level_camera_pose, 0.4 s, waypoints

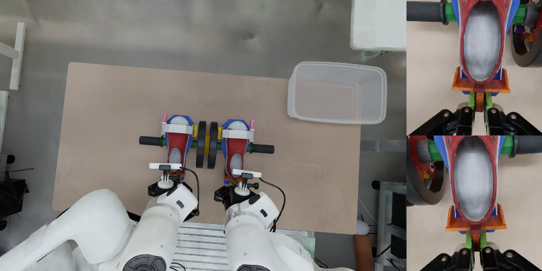R 99 680 -131, 3 96 29, 100 0 -8, 10. L -95 676 -114, 4 96 27, 100 -2 -7, 10. Camera 819, 0 100 5, 100 0 0
R525670217503596529600500492010 L476669221504596527600498493010

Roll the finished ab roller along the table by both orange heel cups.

R525669228503596526600499492000 L478669232503597524600499492000
